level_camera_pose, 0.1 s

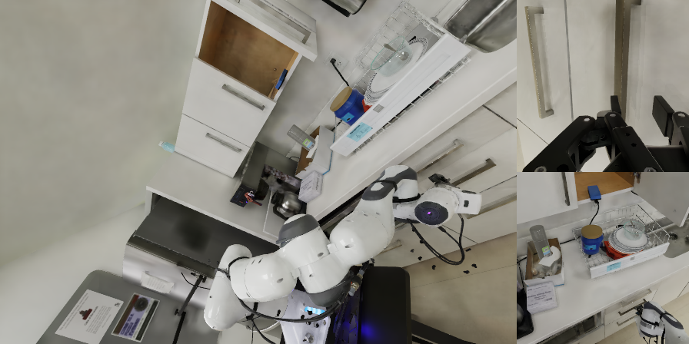R 48 802 718, 31 70 65, 30 -72 63, 37. Camera 574, -31 16 94, 46 89 0
R512700430531570565530428563037

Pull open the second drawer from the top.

R512703430531569565530428563037
